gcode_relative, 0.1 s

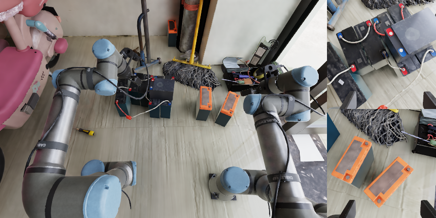R 401 -426 372, 47 17 -86, 32 -95 -1, 88. L 434 184 390, 36 -19 -91, -53 -85 -3, 88. Camera -184 -2 1075, 55 2 -84, 5 -100 1

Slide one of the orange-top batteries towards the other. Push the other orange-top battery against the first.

T1 G91 G1 X5.5 Y-4.0 Z-11.7 A0.0 B0.0 C3.6 S87.6
T2 G91 G1 X8.2 Y-27.8 Z-3.3 A0.5 B0.4 C-4.1 S87.6
